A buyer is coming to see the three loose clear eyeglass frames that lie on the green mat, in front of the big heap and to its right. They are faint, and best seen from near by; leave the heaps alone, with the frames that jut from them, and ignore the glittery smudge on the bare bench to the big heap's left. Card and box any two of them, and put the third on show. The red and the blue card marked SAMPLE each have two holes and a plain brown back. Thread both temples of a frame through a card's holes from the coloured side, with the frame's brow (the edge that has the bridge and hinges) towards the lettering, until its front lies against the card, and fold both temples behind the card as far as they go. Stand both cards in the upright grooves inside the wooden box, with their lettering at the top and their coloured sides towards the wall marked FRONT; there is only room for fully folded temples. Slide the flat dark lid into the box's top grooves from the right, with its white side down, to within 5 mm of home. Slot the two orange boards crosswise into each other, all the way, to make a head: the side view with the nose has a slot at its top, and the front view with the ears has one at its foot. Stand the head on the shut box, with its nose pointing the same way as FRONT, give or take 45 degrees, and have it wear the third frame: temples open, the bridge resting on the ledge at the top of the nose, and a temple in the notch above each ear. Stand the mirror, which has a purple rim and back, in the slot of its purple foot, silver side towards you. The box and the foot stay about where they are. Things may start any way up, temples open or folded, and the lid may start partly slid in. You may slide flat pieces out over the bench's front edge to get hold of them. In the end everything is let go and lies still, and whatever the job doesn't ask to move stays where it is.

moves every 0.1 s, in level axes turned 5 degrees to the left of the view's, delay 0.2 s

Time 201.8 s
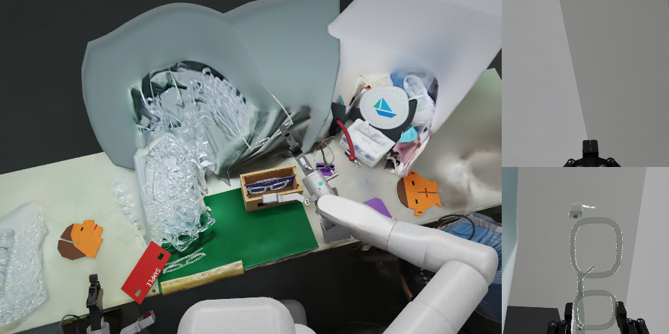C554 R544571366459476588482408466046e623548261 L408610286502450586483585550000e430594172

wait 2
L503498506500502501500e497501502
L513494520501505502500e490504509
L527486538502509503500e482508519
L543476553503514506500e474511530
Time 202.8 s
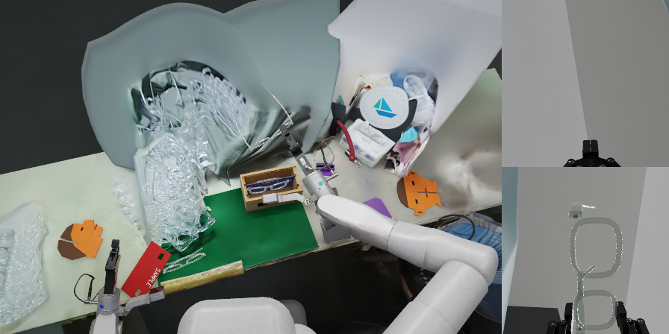C554 R544571366459476588482408466046e623548261 L435596316535450579484580558000e413596192

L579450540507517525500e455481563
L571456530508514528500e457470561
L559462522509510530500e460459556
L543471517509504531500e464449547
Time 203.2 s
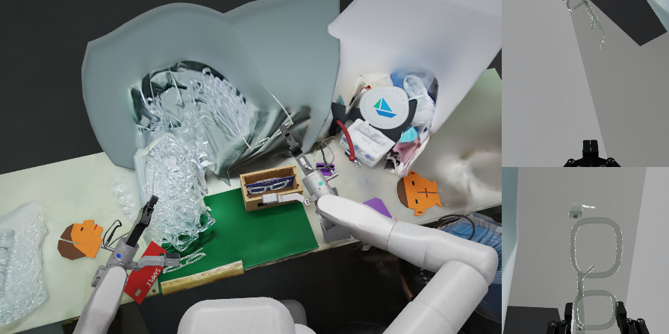C554 R544571366459476588482408466046e623548261 L462581331564460566473568568000e398590212

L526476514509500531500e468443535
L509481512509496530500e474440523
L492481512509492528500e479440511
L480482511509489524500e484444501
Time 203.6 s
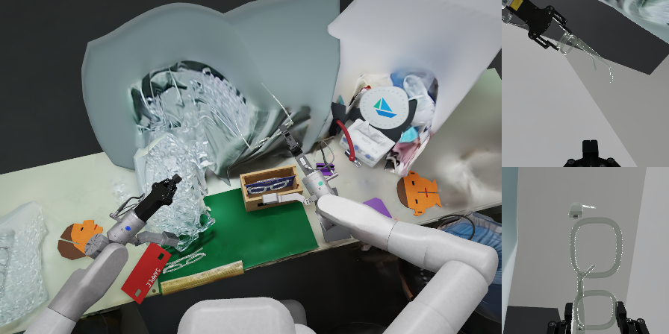C554 R544571366459476588482408466046e623548261 L473572338576485563447542574000e385570226

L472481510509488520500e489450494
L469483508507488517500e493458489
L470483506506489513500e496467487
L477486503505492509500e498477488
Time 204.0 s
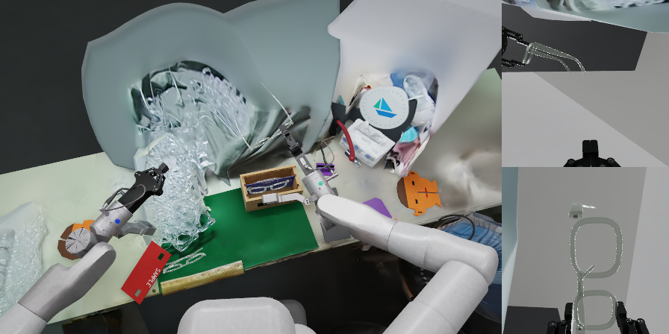C554 R544571366459476588482408466046e623548261 L463566343566499575426515566000e380550227

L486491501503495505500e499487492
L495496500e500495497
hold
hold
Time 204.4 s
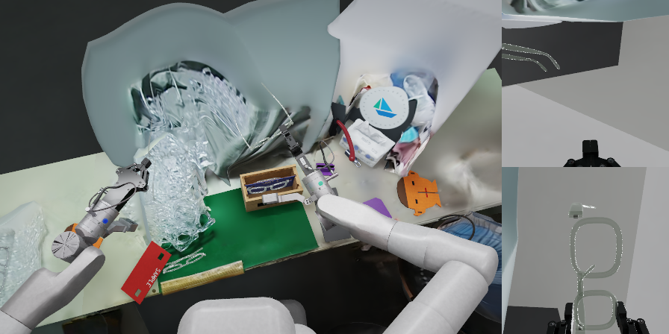C554 R544571366459476588482408466046e623548261 L456562344560501580420506560000e379543223

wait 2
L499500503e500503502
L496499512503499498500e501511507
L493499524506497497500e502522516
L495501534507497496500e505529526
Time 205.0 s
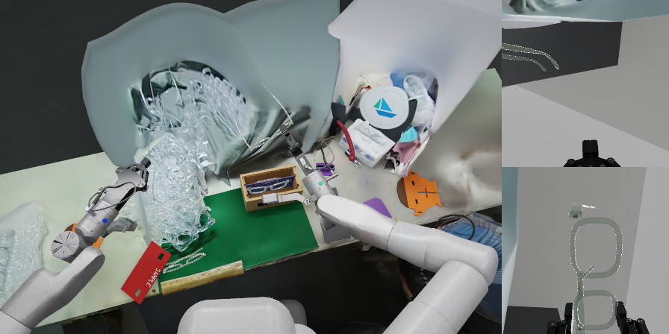C554 R544571366459476588482408466046e623548261 L455562346559499580420505559000e380546226

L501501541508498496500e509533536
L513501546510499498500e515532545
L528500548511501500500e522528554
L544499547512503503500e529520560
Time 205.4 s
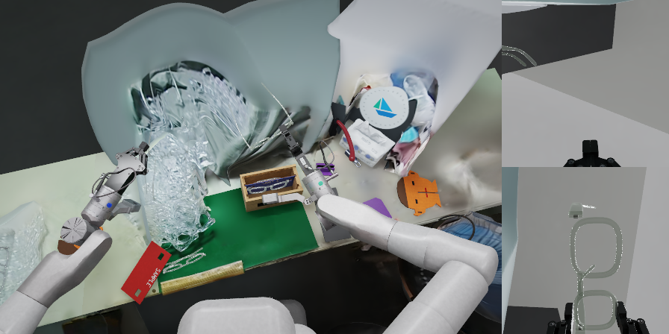C554 R544571366459476588482408466046e623548261 L457563363557486581418499557000e385557241

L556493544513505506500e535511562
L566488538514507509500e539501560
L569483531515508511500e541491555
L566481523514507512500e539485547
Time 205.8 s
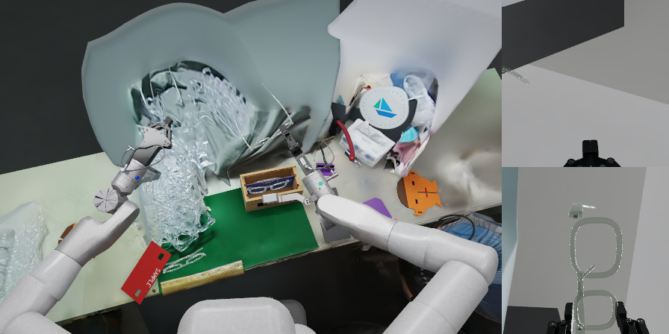C554 R544571366459476588482408466046e623548261 L476562378563478574422483561000e396561260

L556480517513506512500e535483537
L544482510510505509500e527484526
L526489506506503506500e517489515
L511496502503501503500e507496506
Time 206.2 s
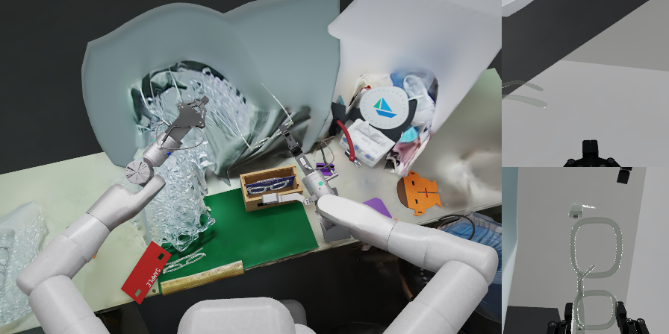C554 R544571366459476588482408466046e623548261 L499555385573476564432461562000e408557275

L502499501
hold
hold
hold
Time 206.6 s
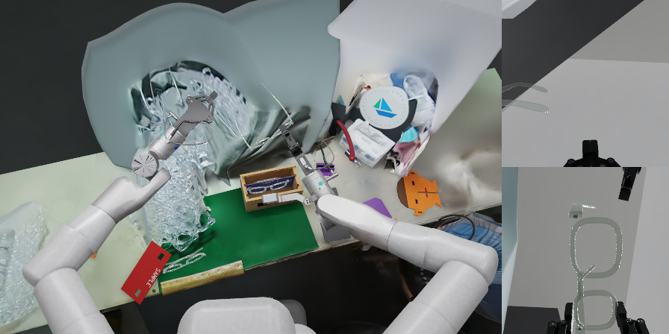C554 R544571366459476588482408466046e623548261 L502553386574477563434457562000e411555278

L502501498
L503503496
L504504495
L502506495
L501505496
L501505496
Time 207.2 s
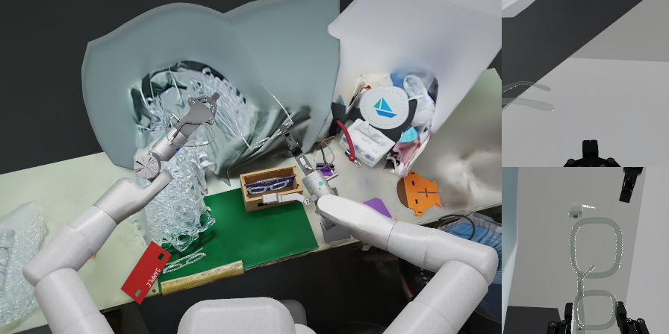C554 R544571366459476588482408466046e623548261 L503554384574476563434457562000e411555278

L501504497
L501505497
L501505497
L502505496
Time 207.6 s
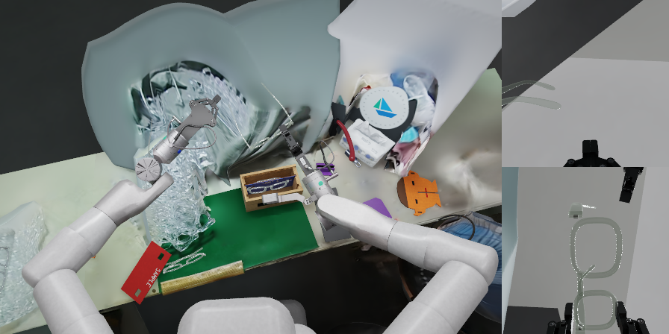C554 R544571366459476588482408466046e623548261 L504554383574476563434457562000e410556278

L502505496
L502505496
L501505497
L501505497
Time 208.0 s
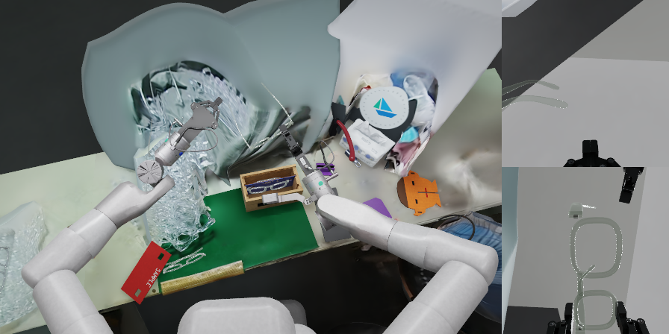C554 R544571366459476588482408466046e623548261 L505555381574476563434457562000e410556277

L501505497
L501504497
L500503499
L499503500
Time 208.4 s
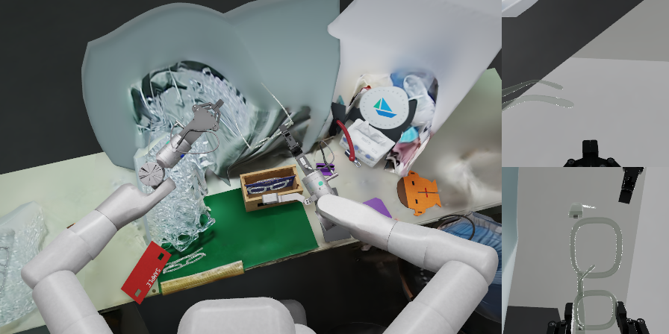C554 R544571366459476588482408466046e623548261 L505556380574476563434457562000e410556277

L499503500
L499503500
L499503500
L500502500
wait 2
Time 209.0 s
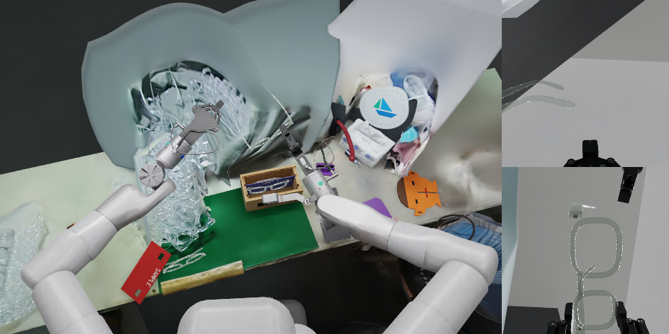C554 R544571366459476588482408466046e623548261 L505557380574477563434457562000e410556277

hold
L501500499500501499500e500501500
L506498495499502498500e501504500
L512496490499504495500e502508500
L518492483499507492500e504512500
L522490478498509490500e505516499
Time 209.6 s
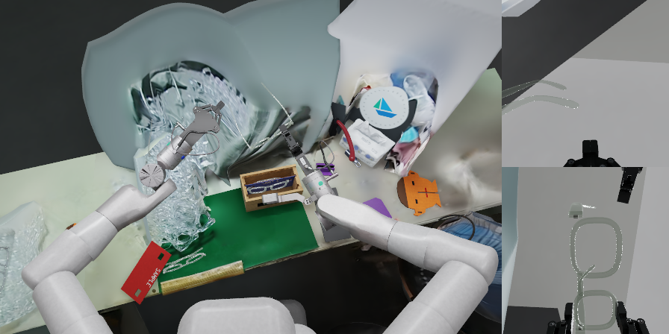C554 R544571366459476588482408466046e623548261 L508556378575474560435461565000e410559277

L523485474498510488500e506520498
L522480471498511485500e507523496
L518475468498511483500e508526495
L513471466499511481500e508529492
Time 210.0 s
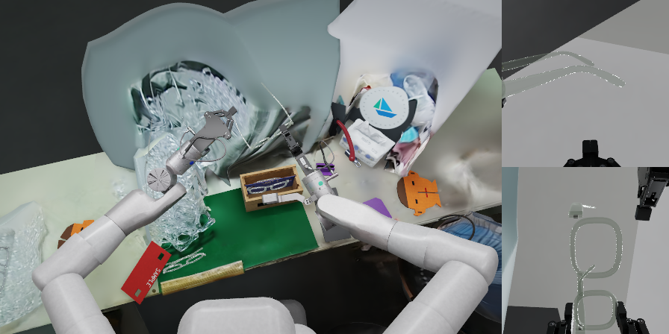C554 R544571366459476588482408466046e623548261 L515551369578464552438472573000e412566276

L505467465500511479500e509532490
L495465466501511478500e510534487
L483462468502509477500e510535483
L470462470503506476500e510536479
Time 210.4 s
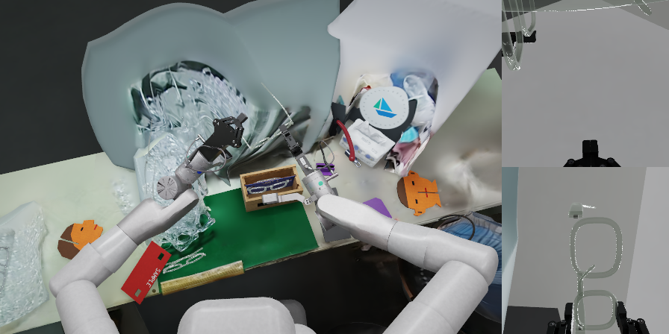C554 R544571366459476588482408466046e623548261 L518538354572443539446488583000e415578271

L457463471504504475500e511536476
L445468473505502475500e511536472
L433473474506499475500e512535468
L423481474507495476500e512533464
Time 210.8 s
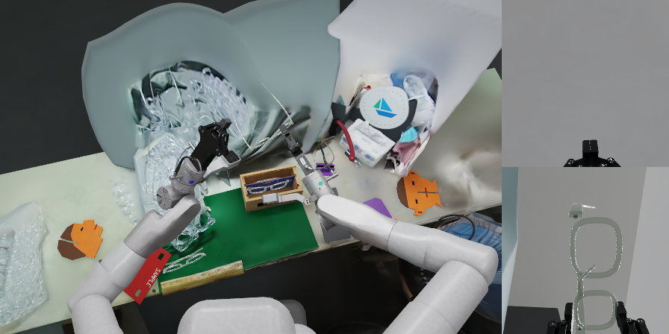C554 R544571366459476588482408466046e623548261 L499521341548417529450501587000e420593260

L416489471508491478500e511531460
L412497469508488481500e511528457
L410504464508485483500e512525454
L411510458508482485500e512522452
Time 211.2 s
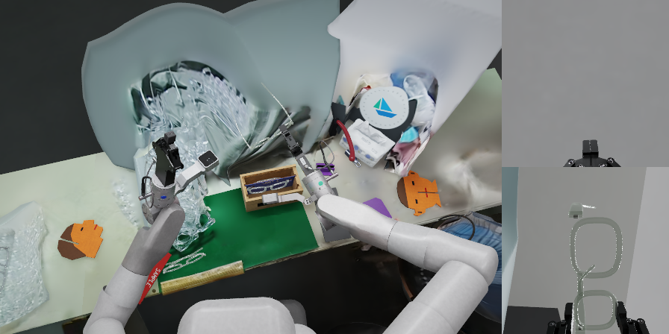C554 R544571366459476588482408466046e623548261 L470517330522405523443506582000e424603247

L416515453508479489500e511517450
L423517448507478493500e511513450
L432518444506477496500e511509449
L442517441505476499500e511505450
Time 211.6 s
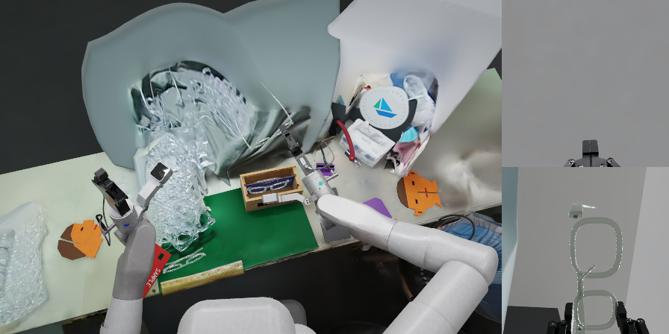C554 R544571366459476588482408466046e623548261 L437521311502401514424507565000e428611228

L452515441504476502500e510501451
L462512441503477505500e510498453
L472509443502478508500e509495455
L481505447501479509500e509493458
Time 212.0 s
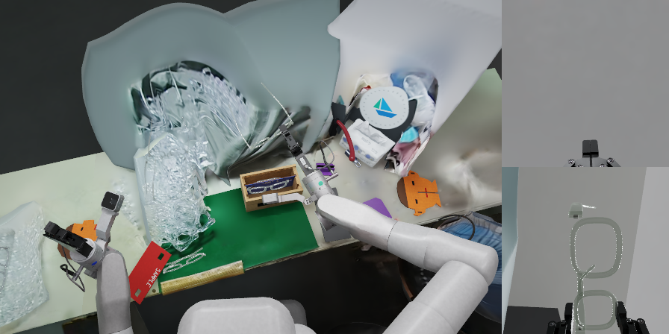C554 R544571366459476588482408466046e623548261 L417527287501400507407501537000e432612209

L488503453500480510500e509491461
L494501459499482510500e508490465
L498499464498484510500e507489468
L502499470498487510500e506489473
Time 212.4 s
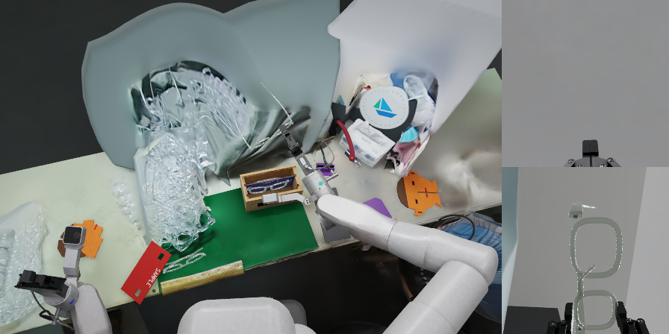C554 R544571366459476588482408466046e623548261 L412528266515401508401486508000e436608193

L503499476498489509500e505490479
L503498482498491508500e504492484
L503498487499494506500e503494489
L502499492500496503500e502497494
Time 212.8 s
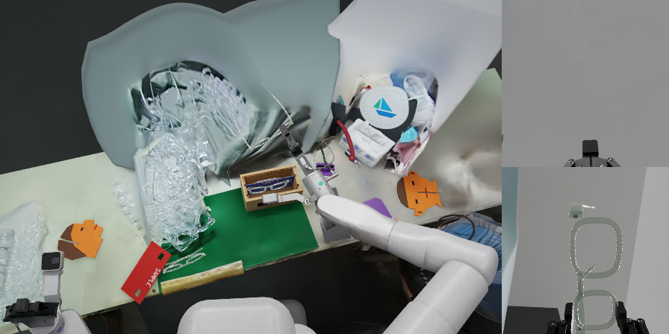C554 R544571366459476588482408466046e623548261 L413527257525404514404474496000e438605184

L501500497e501499497
hold
hold
hold
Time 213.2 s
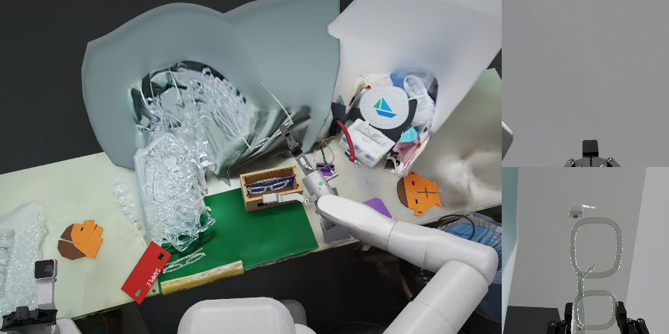C554 R544571366459476588482408466046e623548261 L414527256527405514404472493000e438604182

hold
L495503502498502498500e499498497
L482512511492506491500e499494490
L467529524483511481500e500487481
L453551534475514471500e501480472
L446578540467515463500e501472466
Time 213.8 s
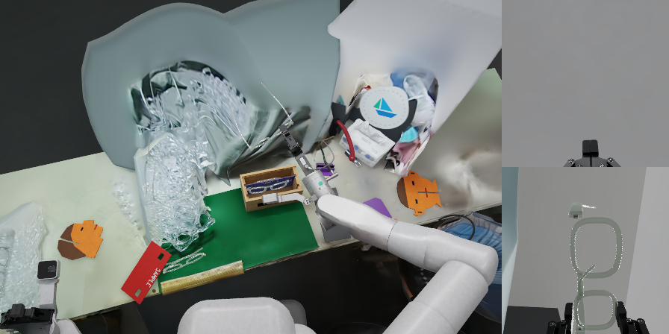C554 R544571366459476588482408466046e623548261 L403534262510404527401492507000e438599176

L447610538461515457500e501466462
L457642525457513452500e501460462
L473667502454510450500e501455464
L491605492471505471500e500471479
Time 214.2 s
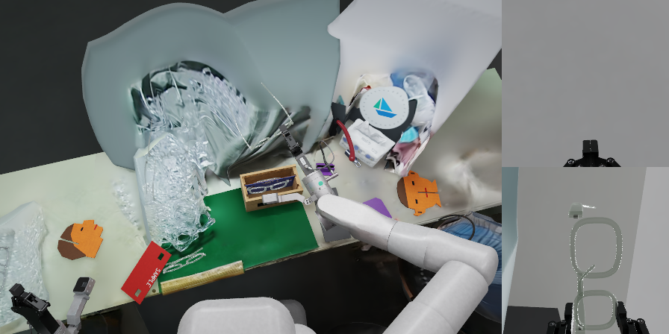C554 R544571366459476588482408466046e623548261 L383582275467443575421560512000e438588165

L503608471471503472500e500470481
L516643445461503460500e500460478
L515603452471501474500e501471485
L524586438474500477500e501472488
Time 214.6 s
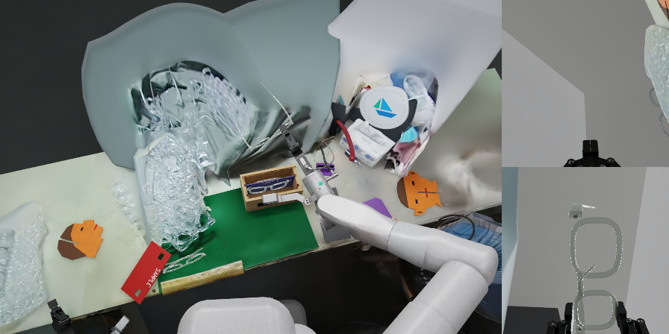C554 R544571366459476588482408466046e623548261 L384628265458497590455588482000e438576156

L539600415468499469500e500466487
L548598394465498469500e501462488
L542562412474498477500e500470492
L527532444485498487500e500482496
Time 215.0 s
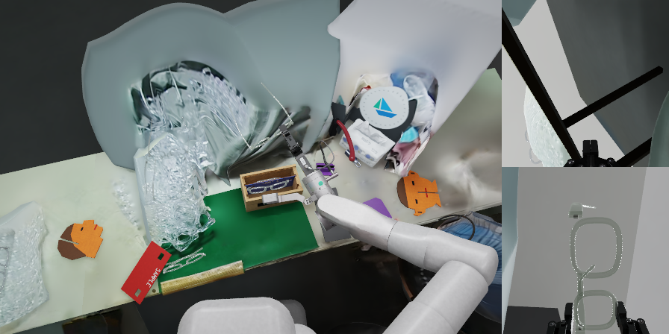C554 R544571366459476588482408466046e623548261 L400668229467553578493581442000e438563151

L511511477494499495500e500493498
L503503495
hold
hold
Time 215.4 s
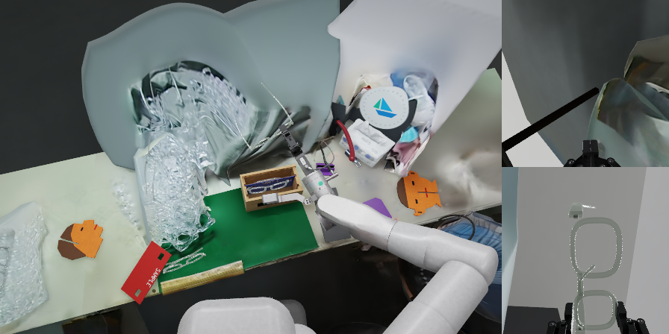C554 R544571366459476588482408466046e623548261 L405673219471562572500576435000e438558150

hold
L504499507503501499500e499503501
L514495525510502496500e498511503
L528488548520503493500e496522506
L538479564527504490500e495531510
L542471568531505489500e494535513
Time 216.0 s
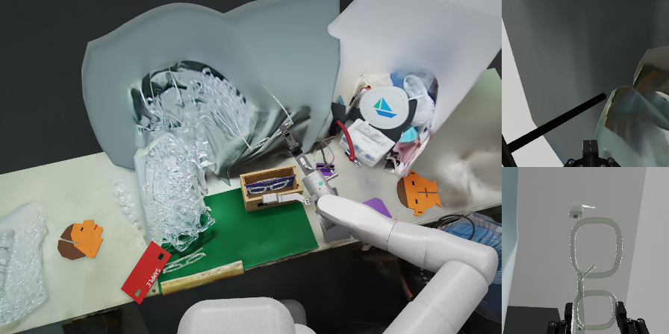C554 R544571366459476588482408466046e623548261 L410670229475552582503585447000e437562151

L539462565534505488500e493537516
L535459557533504488500e493536518
L527461545529502490500e494531518
L519468532522502492500e496524515
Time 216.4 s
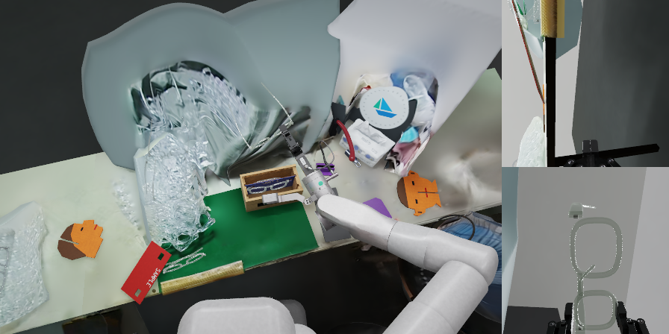C554 R544571366459476588482408466046e623548261 L425655254486512598516598490000e435574156

L511480518513501494500e497514510
L504492507505500498500e498506504
L502499502
hold
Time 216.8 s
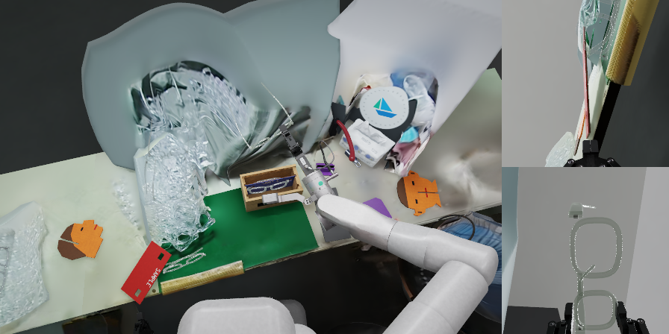C554 R544571366459476588482408466046e623548261 L431646263487492599524596511000e434581160

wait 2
L500499505501501499514
L500499508501501499509
L499499510500501499507
L499499507
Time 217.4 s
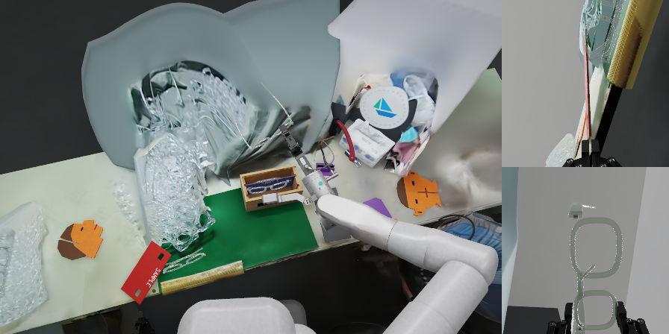C554 R544571366459476588482408466046e623548261 L431646264488491599524596511010e434582161

L499498507e507503500
L499499507e509504500
L498498507
L499498506
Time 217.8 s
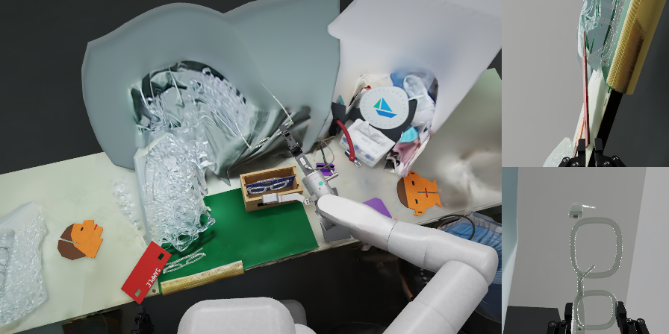C554 R544571366459476588482408466046e623548261 L431646267489492599525596510009e434583161

L499498506
L499499504
L498499504
L498499505
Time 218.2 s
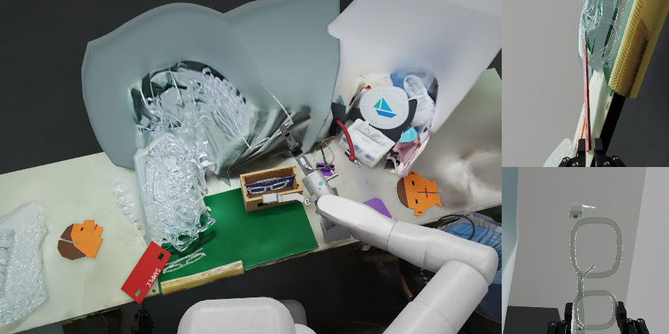C554 R544571366459476588482408466046e623548261 L430645269489492599525596511009e435584162

L499498506
L499498506
L498499505
L498499505
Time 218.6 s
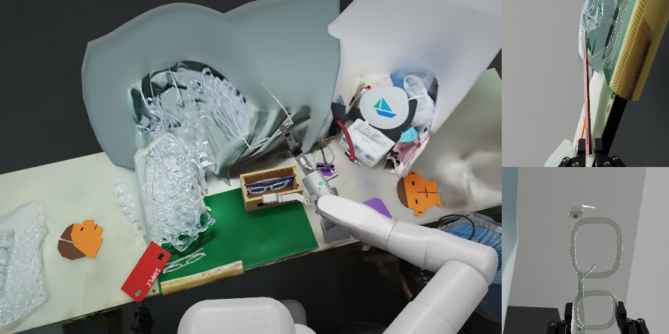C554 R544571366459476588482408466046e623548261 L430645270489492599525596511009e435584162

L498499505
L498499506
L498498507
L498497507
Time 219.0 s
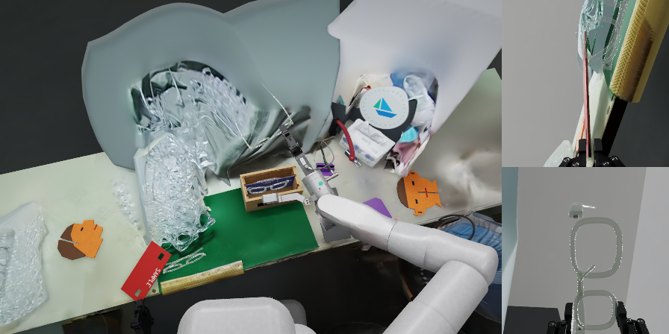C554 R544571366459476588482408466046e623548261 L430646271489492599525596510007e435585162

L498497507501500500494
L498497507502500500494
L498495506e504503501
L498495506e504503501
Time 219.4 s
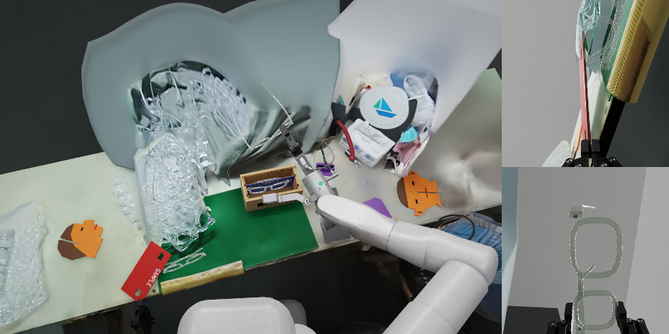C554 R544571366459476588482408466046e623548261 L430646271489493599526596510003e435585162

L498495506
L498495506
L498495506
L498495506
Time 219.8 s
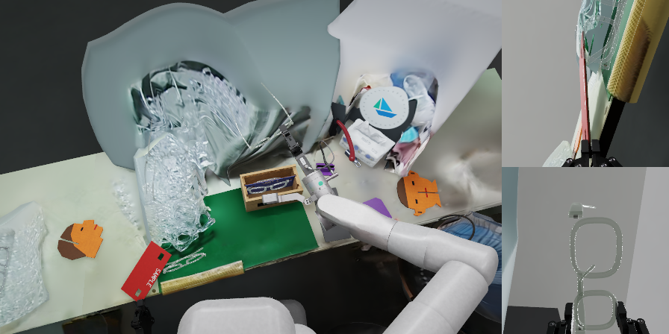C554 R544571366459476588482408466046e623548261 L430646271489493599526596510003e436585162

L498495506
L498495506
L498495506
L498495506
L498495506
L498495506
L498495506
L498495506
L498495506
L498495506
L499497502
L500498497
L500493498
L500490499
L500486501
L499486502
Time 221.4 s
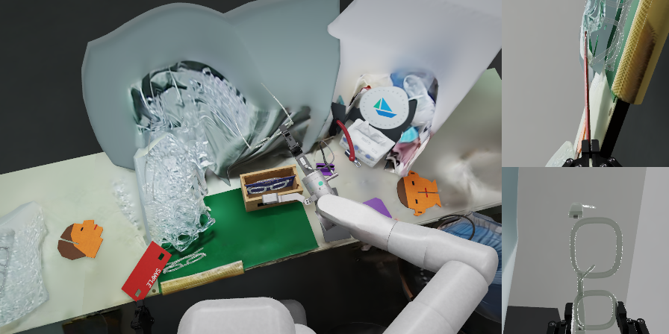C554 R544571366459476588482408466046e623548261 L431644271489491599526596512002e436584162

L499485503
L499487503
L499487503
L498486503
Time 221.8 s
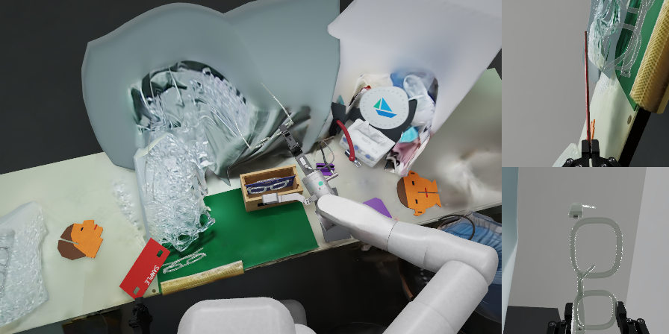C554 R544571366459476588482408466046e623548261 L431638273489491599526596512002e436581160

L498485503
L499486502
L499492501
L499497500
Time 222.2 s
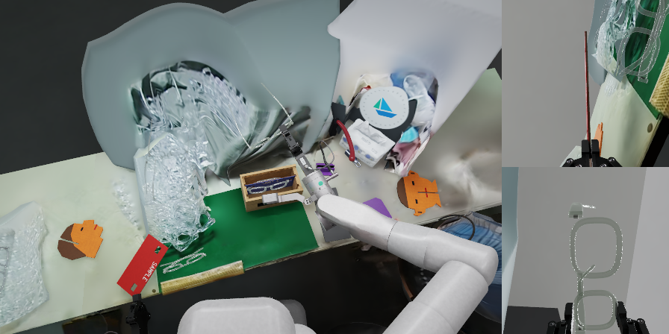C554 R544571366459476588482408466046e623548261 L430632274489491599526596512002e435578158

hold
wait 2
L494500496499499502499
L490500493498499504499
L488500491498499504499
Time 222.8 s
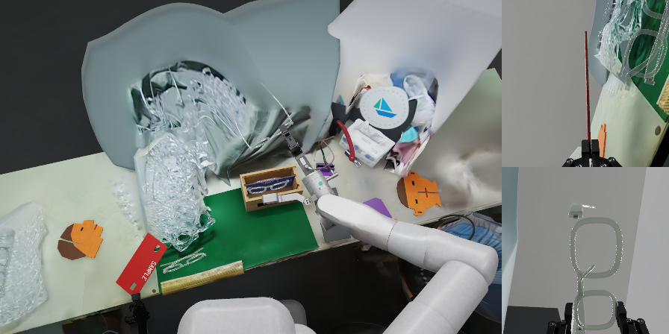C554 R544571366459476588482408466046e623548261 L430632274488491599525596511002e435577157

L488499491498499504499
L489499492498499504499
L489500492498499504499
L488501492498500505499
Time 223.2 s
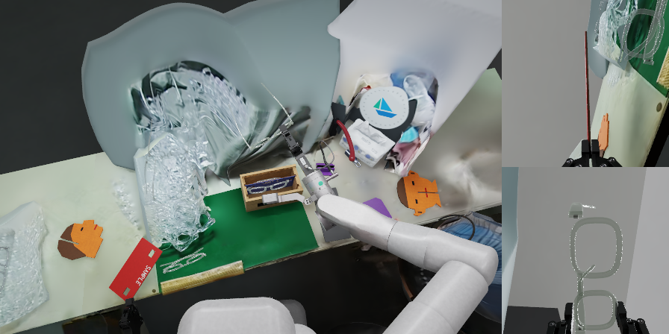C554 R544571366459476588482408466046e623548261 L424632270487494599518598508002e434574156

L488502491498500505499
L487503491498499505499
L491502493499499503499
L492505495499499503499
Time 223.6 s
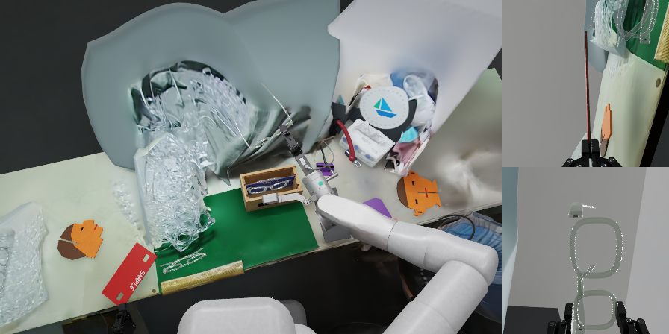C554 R544571366459476588482408466046e623548261 L420632267487495599512599506002e433572155

L491509495498499504499
L489510496498499505499
L490509497498500504499
L493506498499500503499
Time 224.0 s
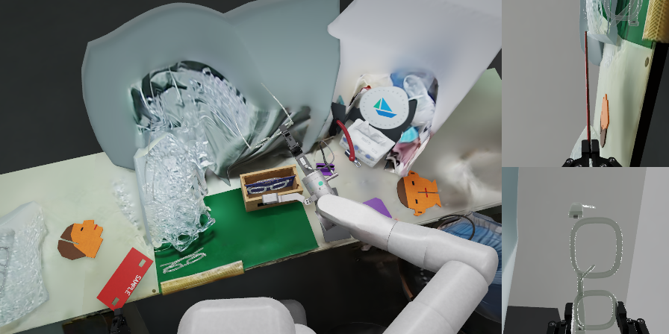C554 R544571366459476588482408466046e623548261 L417635265486497599507600504002e432572156

L494507499499500503499
L494508499
L494508500500499502499
L496507500499499502499
